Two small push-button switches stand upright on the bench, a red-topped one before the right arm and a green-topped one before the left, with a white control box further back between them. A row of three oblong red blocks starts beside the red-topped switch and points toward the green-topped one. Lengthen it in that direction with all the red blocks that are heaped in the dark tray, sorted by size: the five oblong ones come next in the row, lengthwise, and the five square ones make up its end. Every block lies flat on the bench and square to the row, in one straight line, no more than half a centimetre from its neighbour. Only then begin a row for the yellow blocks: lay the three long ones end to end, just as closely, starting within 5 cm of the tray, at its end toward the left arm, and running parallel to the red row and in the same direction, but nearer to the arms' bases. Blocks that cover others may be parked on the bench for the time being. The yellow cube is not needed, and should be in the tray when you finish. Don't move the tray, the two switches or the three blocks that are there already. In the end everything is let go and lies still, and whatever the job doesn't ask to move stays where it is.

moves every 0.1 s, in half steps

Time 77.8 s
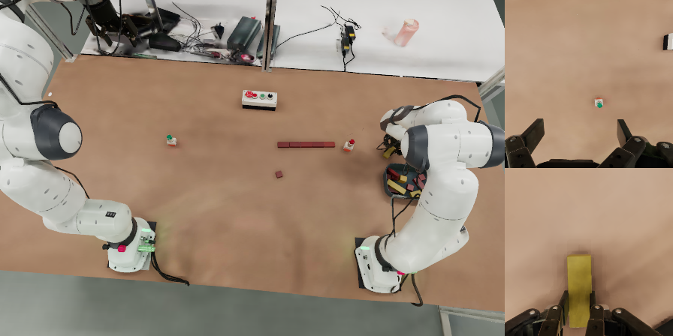C567 R673793402501600500578499437028e626645333 L387676446508600499599492490088e374630329

R497494497
R497494497
R495494496
R495494496
R495496496
R496496494
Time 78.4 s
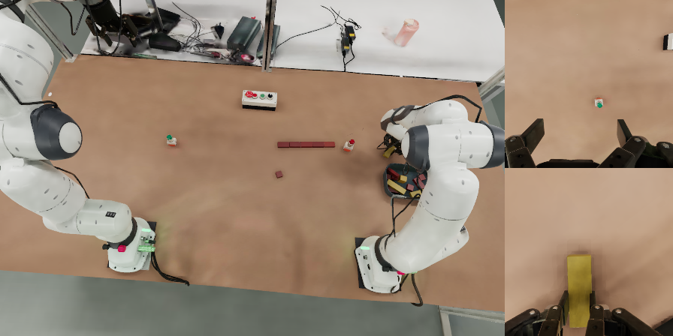C567 R673792402500600500577500437028e626645333 L387676446508600499599492490088e374630329

R496498494
R497500492
R498500495
hold
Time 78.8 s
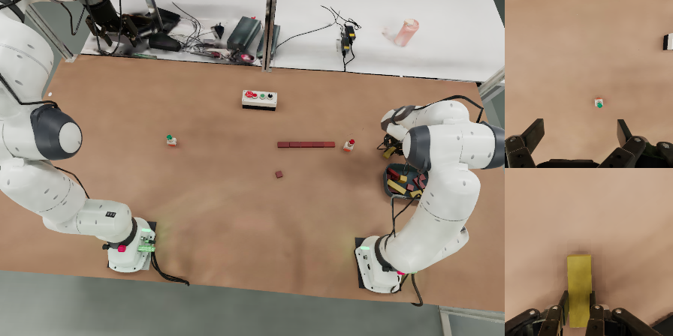C567 R672792402500600500577500437028e626644332 L387676446508600499599492490088e374630329

hold
hold
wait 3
R502500501498498499520
R502500501498498499520
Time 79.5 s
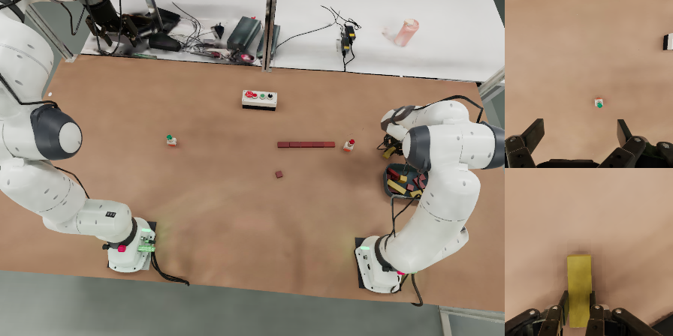C567 R672792402500600500577500437030e626644332 L387676446508600499599492490088e374630329

R500500500498498499520
R502502501498498499515
hold
hold
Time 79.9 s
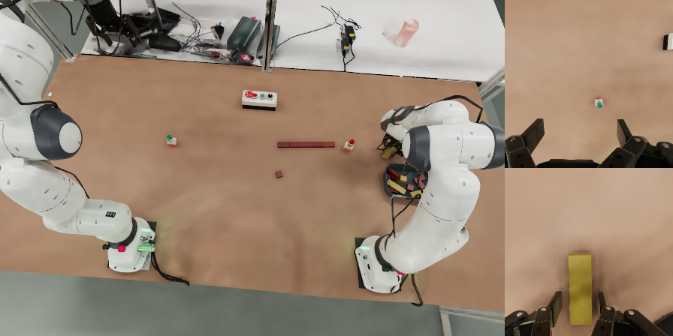C567 R672792402500600500578500437048e626644332 L387676446508600499599492490088e374630329

hold
hold
hold
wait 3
R498484499
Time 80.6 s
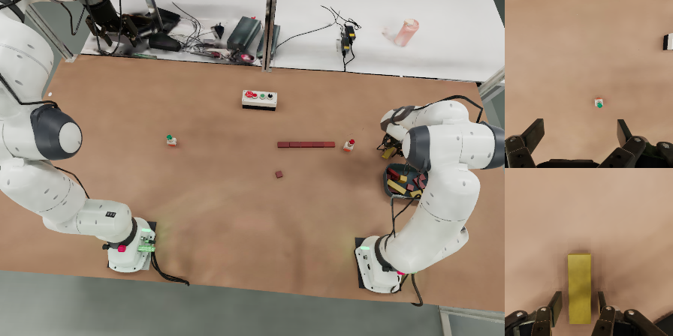C567 R672792401500600499578499438048e626644331 L387676446508600499599492490088e374630329

R496468494
R495436496
R490408498
R488394493505508504489
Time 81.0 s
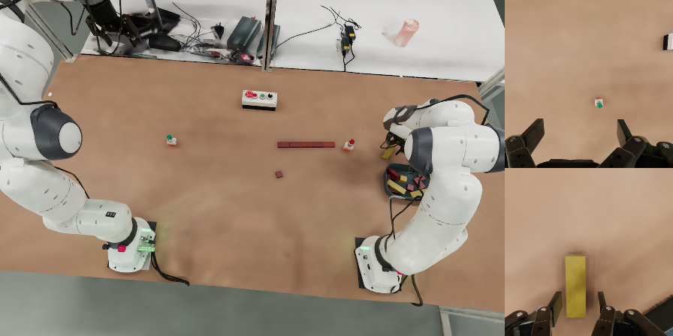C567 R674785402503600498578496437048e626641328 L387676446508600499599492490088e374630329

R487394485506516507489
R501416463506538507489
R516440444506560507500
R523464427504576506500
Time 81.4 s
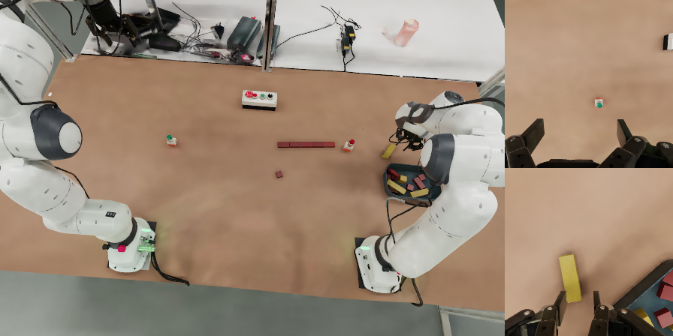C567 R678772398503600498563497422037e630634317 L387676446508600499599492490088e374630329

R525480419504586506500
R519490423506590507500
R513492429507592505500
R511496439509594504500
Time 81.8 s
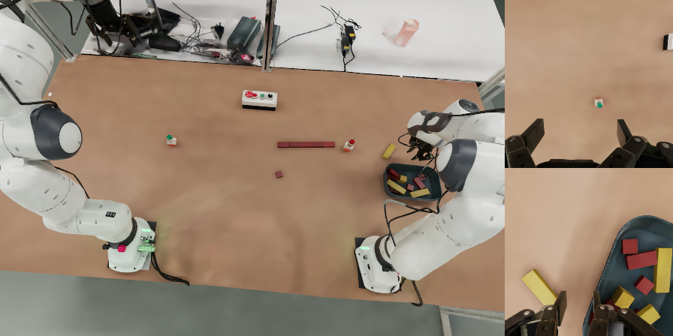C567 R686770386503600495520494402037e635631310 L387676446508600499599492490088e374630329

R513498447511594505500
R510500452513594506500
R512502453515594505500
R513504455515594505500
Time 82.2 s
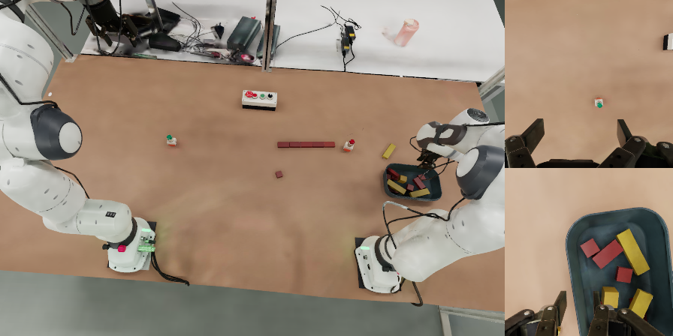C567 R692770375505600493471495405037e642629302 L387676446508600499599492490088e374630329

R510506458518594508500e580492413
R514508458518594508500
R525508454517594505500
R528518451516590503500
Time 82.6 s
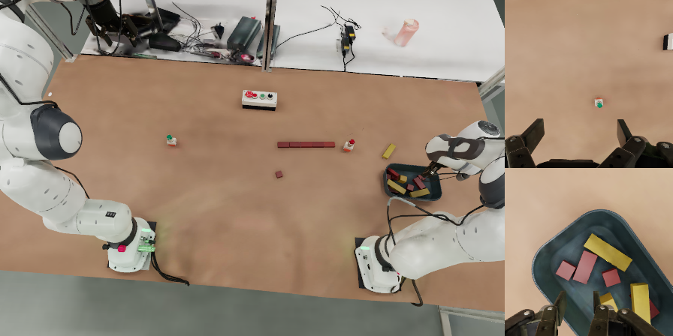C567 R698773365501600494429497430037e649628294 L387676446508600499599492490088e374630329

R530528447514586502500
R523550467513560501500
R517568486511536500500
R518576499508518497500e422532658
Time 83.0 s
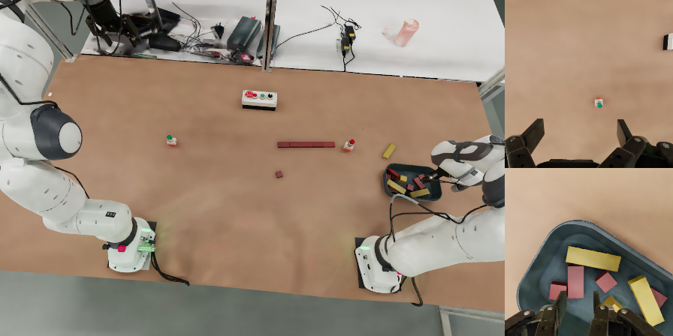C567 R698777360493600502411495455037e649628295 L387676446508600499599492490088e374630329

R529586498499506487500e425542675
R534582487492500483500
R533570484489500484500
R528538491494500489500
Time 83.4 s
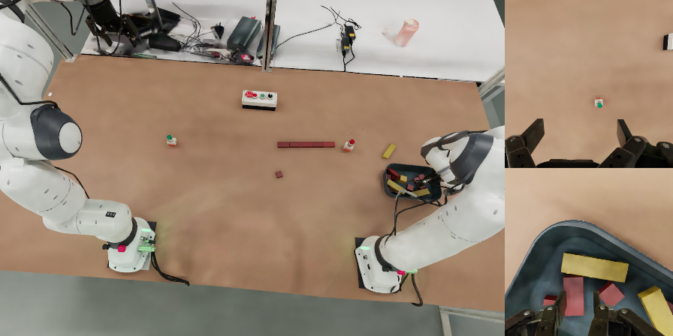C567 R699787358497600499410497457037e642632312 L387676446508600499599492490088e374630329

R522514499500500491500
R518502504505500493500
R515498506504500495500
R513498506504500495500
R513498506504500495500
R513498506504500495500
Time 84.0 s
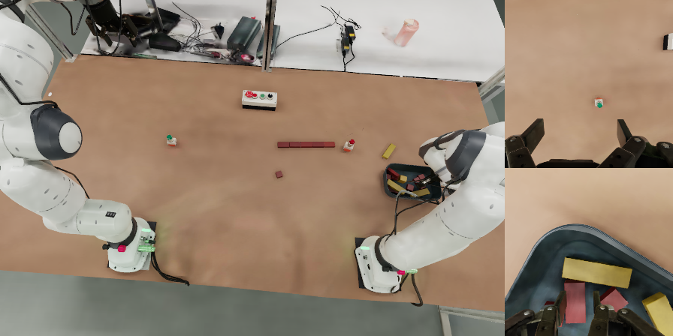C567 R700788358498600498410497457037e641633315 L387676446508600499599492490088e374630329

R513498506504500495500
R511500505504500495500
R507500503
R504502500
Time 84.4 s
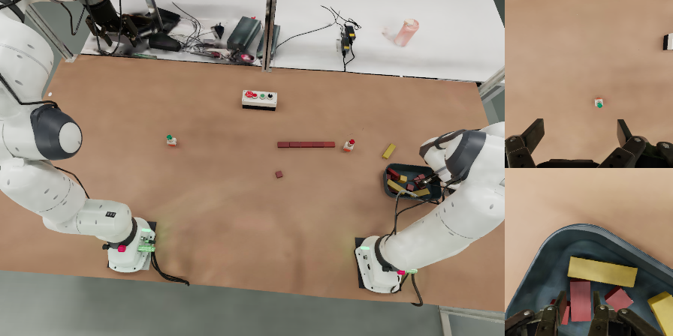C567 R701788359500600500410500457037e641633315 L387676446508600499599492490088e374630329

hold
R499504497
R499504497
R499504497
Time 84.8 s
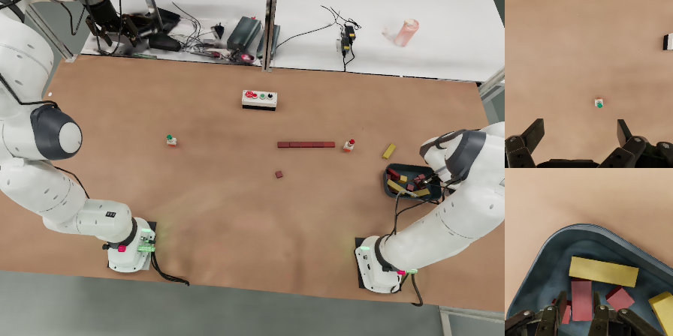C567 R702788359500600500410500457037e641633315 L387676446508600499599492490088e374630329

R499504497
R499504497
R499504497
R499504497
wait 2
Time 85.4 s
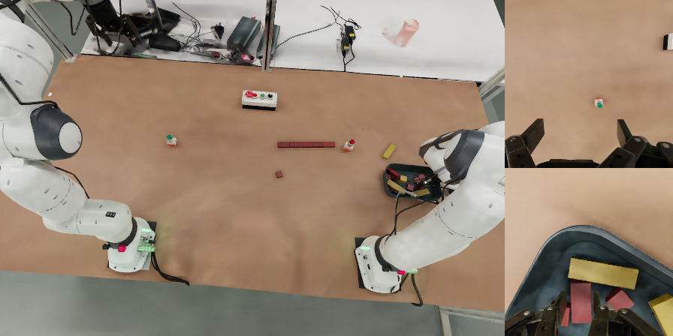C567 R702788358500600500410500457037e641633315 L387676446508600499599492490088e374630329

hold
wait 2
R502504501
R505508502
R510512502
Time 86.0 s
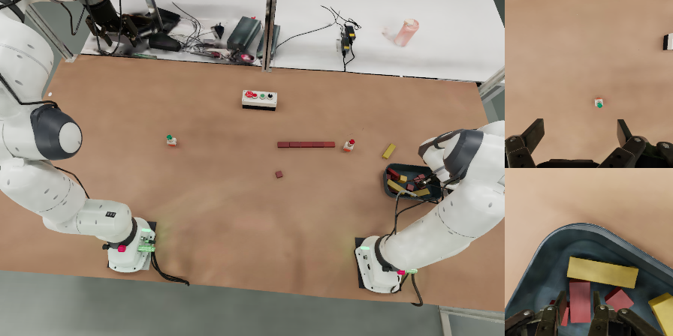C567 R701789358500600500410500457037e641634316 L387676446508600499599492490088e374630329

R513516501
R514518504
R513518506
R513516510
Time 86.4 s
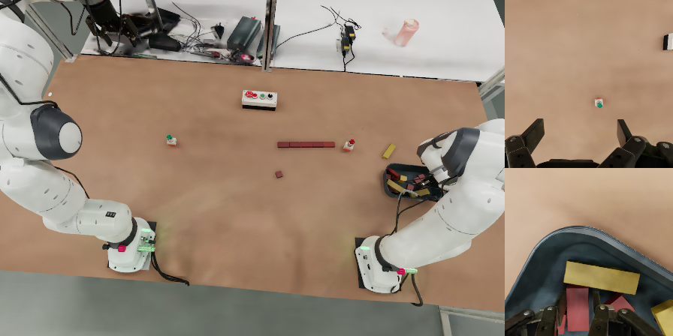C567 R701792357500600500410500457037e641635319 L387676446508600499599492490088e374630329

R513514510
R509508510
R503500508
R502496510
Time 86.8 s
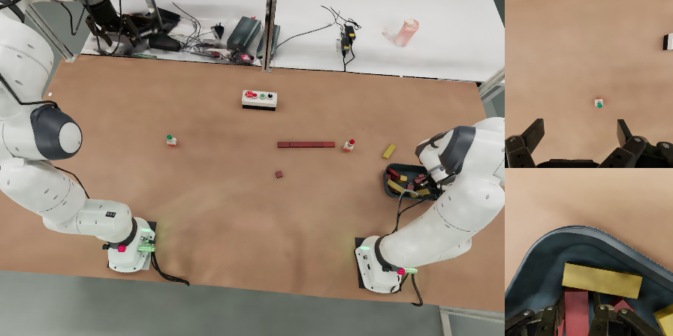C567 R701793357500600499410500457037e641636321 L387676446508600499599492490088e374630329

R502494510
R502494510
R502494510
R504494511
R504494511
R502494510
R503496508
R500496504
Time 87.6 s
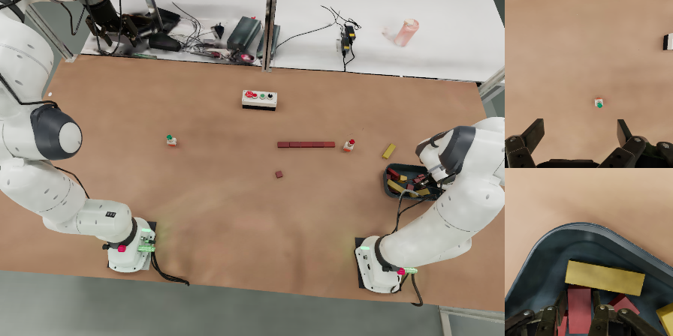C567 R702793358501600500410501457037e641636321 L387676446508600499599492490088e374630329

hold
hold
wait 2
R498498499
R498496499
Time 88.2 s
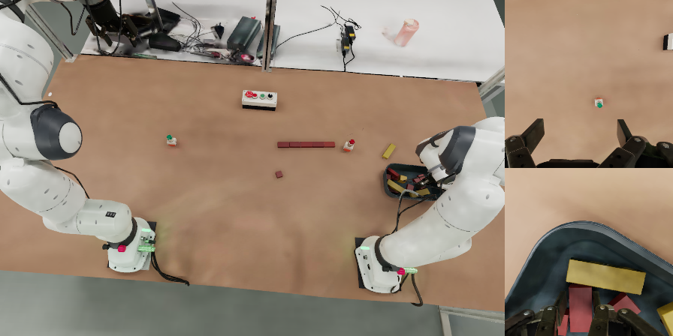C567 R702793359501600500410501457037e641636321 L387676446508600499599492490088e374630329

R498496499
R498496499
R497496501501500503463
R497496501502500501463
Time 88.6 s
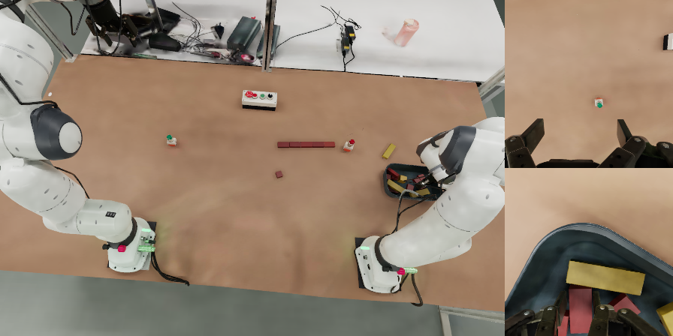C567 R702793358500600499410500457032e641636321 L387676446508600499599492490088e374630329

R497496503502500501464
R497496501502500501473
R497496501502500501473
R497496501502500501473
R497496501
R497496501
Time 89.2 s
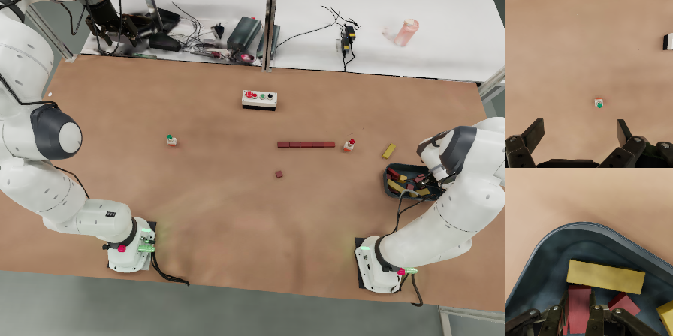C567 R702792359500600500410500457027e641636320 L387676446508600499599492490088e374630329

hold
R496500498
R491490496
R487482494
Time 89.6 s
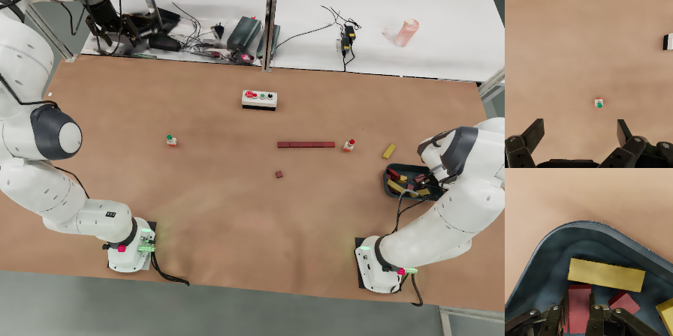C567 R702791359500600500410500457027e641635319 L387676446508600499599492490088e374630329

R485470494
R485464494
R486462496
R488464497
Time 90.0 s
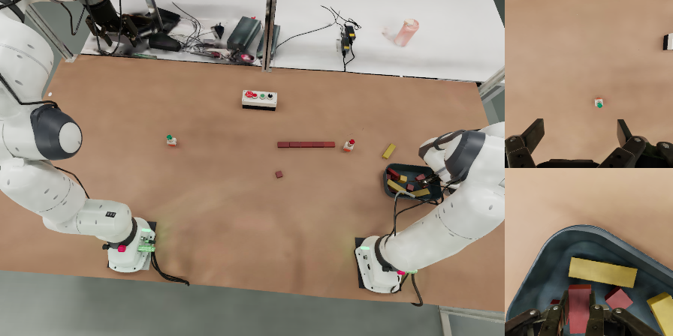C567 R701786358501600499410500457027e641632313 L387676446508600499599492490088e374630329

R489466500
R491468500
R492470503
R493472506
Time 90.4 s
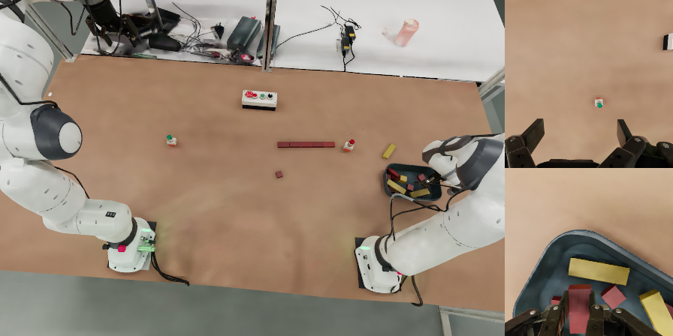C567 R701782357501600498410500457027e643630305 L387676446508600499599492490088e374630329

R493472510
R495472511
R494472513505500502490
R495472515507502503490
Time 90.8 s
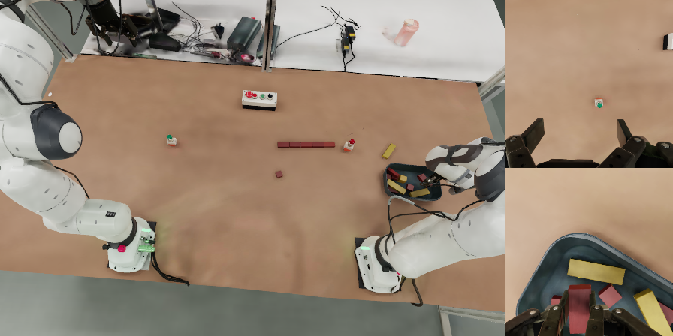C567 R700779356501600497410500456027e649628296 L387676446508600499599492490088e374630329

R496470518507502503490
R502466516507502503490
R505450513505502502490
R507434514506502501490
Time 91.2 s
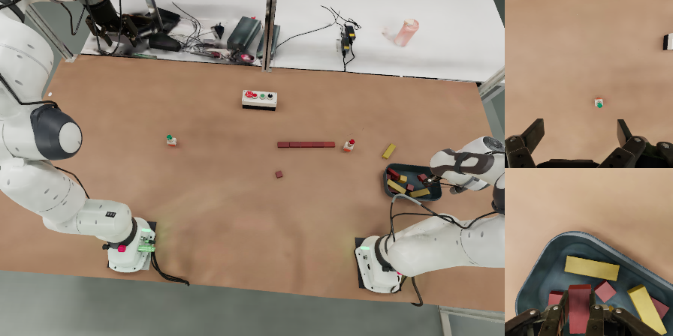C567 R699776356500600497410499456027e654628286 L387676446508600499599492490088e374630329

R490420524506500501490
R472408534508498501490
R427424547508492501490
R392442557506486501490
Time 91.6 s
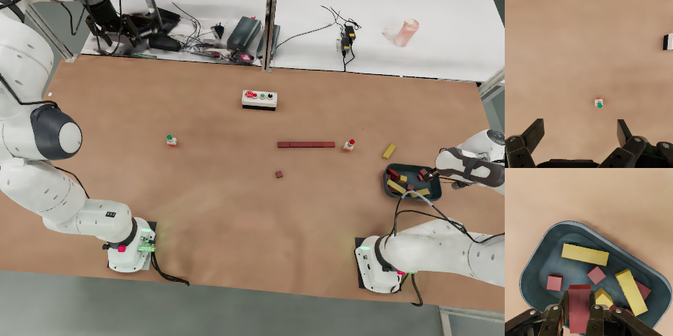C567 R692767360499600499412499453027e657629273 L387676446508600499599492490088e374630329

R356470559503480499490
R332494555501474498490
R319510554499470497490
R316518555499470497490
